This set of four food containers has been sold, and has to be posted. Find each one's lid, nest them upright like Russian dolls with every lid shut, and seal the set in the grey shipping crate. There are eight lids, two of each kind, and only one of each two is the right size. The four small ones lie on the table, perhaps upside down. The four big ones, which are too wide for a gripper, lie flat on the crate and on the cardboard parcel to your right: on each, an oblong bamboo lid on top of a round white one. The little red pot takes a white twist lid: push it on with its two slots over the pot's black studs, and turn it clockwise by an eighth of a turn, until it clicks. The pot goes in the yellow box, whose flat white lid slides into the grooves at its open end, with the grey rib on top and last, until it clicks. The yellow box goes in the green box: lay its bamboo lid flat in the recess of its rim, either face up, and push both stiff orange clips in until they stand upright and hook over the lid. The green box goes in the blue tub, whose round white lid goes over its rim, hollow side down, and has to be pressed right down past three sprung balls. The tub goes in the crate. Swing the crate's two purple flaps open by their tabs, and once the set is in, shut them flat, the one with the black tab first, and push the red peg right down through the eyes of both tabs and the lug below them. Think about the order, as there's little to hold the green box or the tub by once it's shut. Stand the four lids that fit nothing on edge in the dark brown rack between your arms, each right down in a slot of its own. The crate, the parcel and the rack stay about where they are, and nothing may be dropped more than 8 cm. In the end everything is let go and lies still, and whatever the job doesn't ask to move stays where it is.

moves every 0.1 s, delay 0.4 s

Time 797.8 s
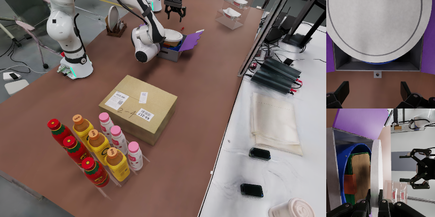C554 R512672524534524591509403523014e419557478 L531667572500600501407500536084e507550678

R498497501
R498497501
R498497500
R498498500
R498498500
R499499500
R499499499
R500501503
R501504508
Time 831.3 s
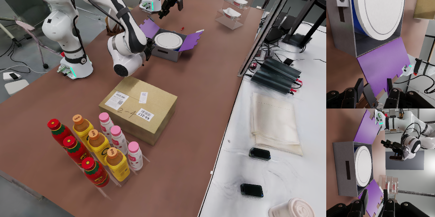C554 R493654480535520592508402519030e403550464 L502669592443555438485420442041e536555717

L490505509503494508500
L494507503502495506500
L493509500502496504500
L491510498502497503500
L492508496501498502500
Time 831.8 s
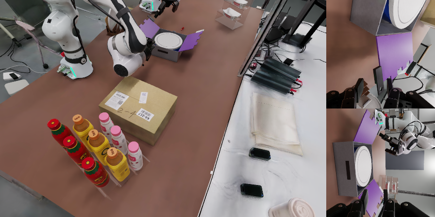C554 R493654480535520592508402519030e403550464 L494672601441549436509425435041e542560723

L494507494501498502500
L496507494
L497506495
L498503497
L499501498
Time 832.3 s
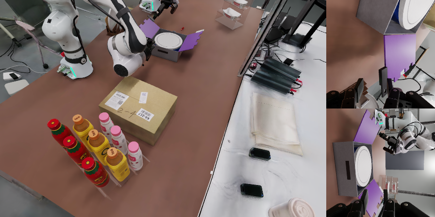C554 R493654480535520592508402519030e403550464 L492676601441548435515427433041e546563721

hold
hold
hold
hold
hold
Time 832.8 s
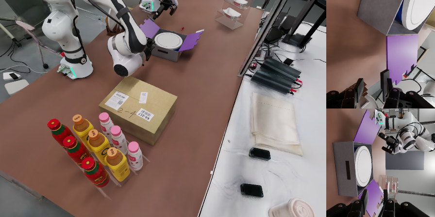C554 R493654480535520592508402519030e403550464 L491678600441547435515427433041e548565718

hold
hold
L497499495
L496499490
L494499486
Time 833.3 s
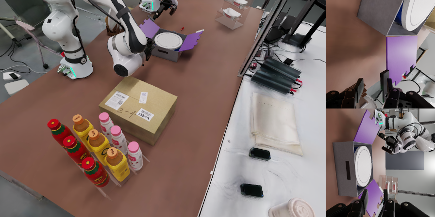C554 R493654480535520592508402519030e403550464 L491678600441547434516427433041e548565718

L494500484500500500500
L495501484
L495501484
L496501484
L497501485
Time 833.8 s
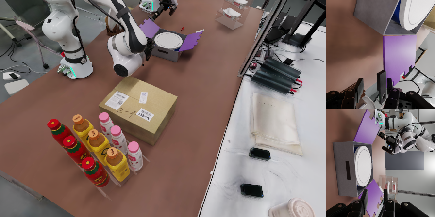C554 R493654480535520592508402519030e403550464 L490677597442547434517427433041e549565715

L499501489
L501501494
L504499497502496504500
L506496499505493507500
L508494499507491509500
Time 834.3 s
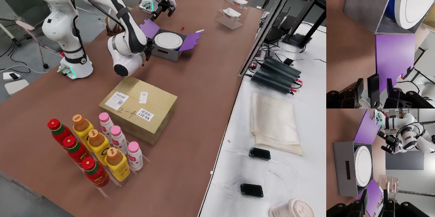C554 R493654480535520592508402519030e403550464 L487677591441547434516427433041e550567709

L509492498508490510500
L510489498509489512500
L510486498510488513500
L512485499512486515500
L513483499512485517500
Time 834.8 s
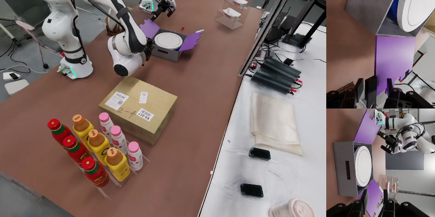C554 R493654480535520592508402519030e403550464 L487677590442547433524432431041e551567708

L515482498513483519494
L515481498513483519494e498498521
L516481498512483520493e498499521
L517482498512483520500
L518483498512483520500
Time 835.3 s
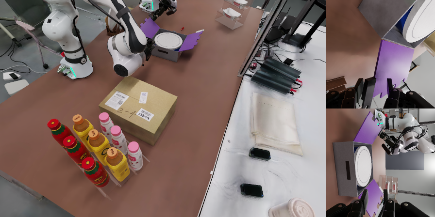C554 R493654480535520592508402519030e403550464 L490675589445548432544448427041e551568711

L518484497512483520500
L520485496512483520495
L522485495511482519495
L524487494511482519492
L526488493510482520500
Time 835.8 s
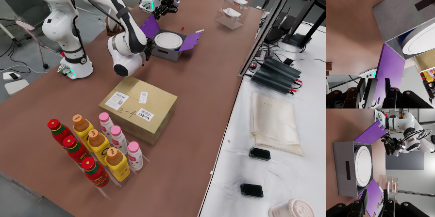C554 R493654480535520592508402519030e403550464 L496671588449548429569474432034e552568715

L527490493510482520494
L528492493510481520500
L528496492510481521500
L528499491510481521500
L527502490510482521500
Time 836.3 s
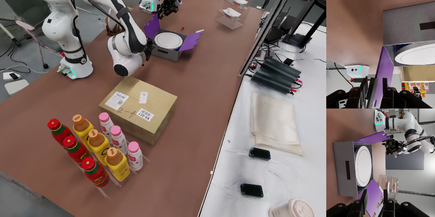C554 R493654480535520592508402519030e403550464 L502669587453548426585502447026e553570718

L525505490510482521500
L522507489510482521505e503503492
L521509488510482521505e501500488
L519511488510483521507
L518511487509483521500
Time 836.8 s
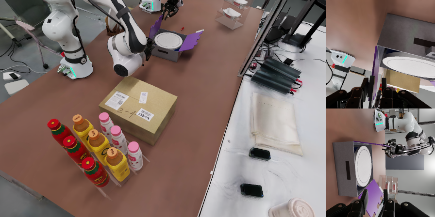C554 R493654480535520592508402519030e403550464 L511669585458547422590529469023e556574720

L517512488509483521500
L516511488508482521500
L515511488508482521500e500499486
L515511489507482521500
L514512489507483522505
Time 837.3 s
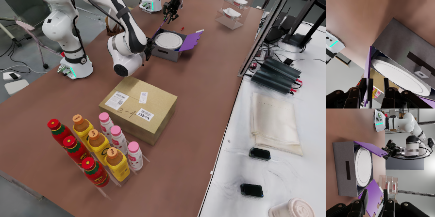C554 R493654480535520592508402519030e403550464 L516673582463548421583555494030e558576717

L514512490507484522505
L512512491507484523505
L511512491507485524500
L510508493504489517500
L509508494504490516500e508514499
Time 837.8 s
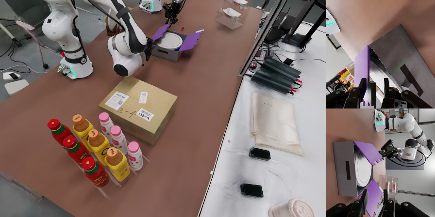C554 R493654480535520592508402519030e403550464 L520680580467549419563575520035e560580712

L508507495504490515500e506511499
L508507496505490515500
L507506496505490514500
L507506496505491514500
L507504496504492511500
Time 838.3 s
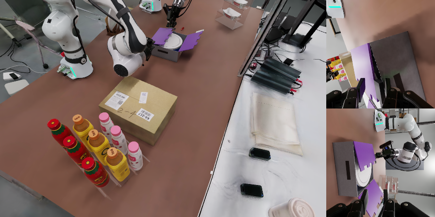C554 R493654480535520592508402519030e403550464 L521684578467547418542585532035e564586711

L507503496503493510500
L508503497503493509500
L508502498502495507500
L508500498502496504500
L508499497501497502500
